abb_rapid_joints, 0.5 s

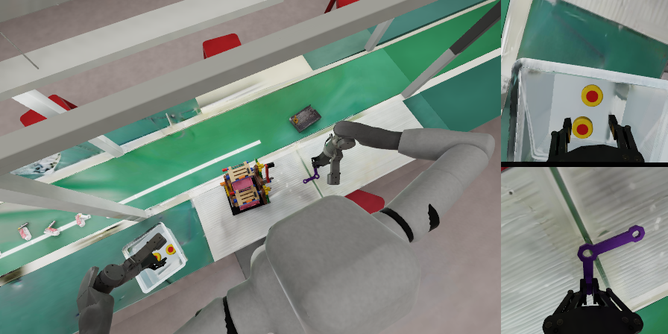R joints 59 77 -95 -109 -32 -29 48, 258 -311 50, -6 17 -98, 40 90 14, 8. L joints -40 106 82 -108 -30 7 -42, 223 450 88, 11 -25 -96, -92 -38 -1, 57. Camera 129 95 1014, 26 -13 -96, -45 -89 0
T_ROB_R: MoveAbsJ [58.5,77.4,-95.2,-108.6,-31.9,-29.1,48.1], vmax, fine, tool0;
T_ROB_R: g_MoveTo 7.8;
T_ROB_L: MoveAbsJ [-39.6,106.3,82.2,-107.5,-29.8,7.4,-41.9], vmax, fine, tool0;
T_ROB_L: g_MoveTo 56.6;

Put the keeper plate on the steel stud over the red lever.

T_ROB_R: MoveAbsJ [55.4,76.4,-95.2,-95.7,-3.0,-35.8,39.4], vmax, fine, tool0;
T_ROB_R: g_MoveTo 0.0;
T_ROB_L: g_MoveTo 57.0;
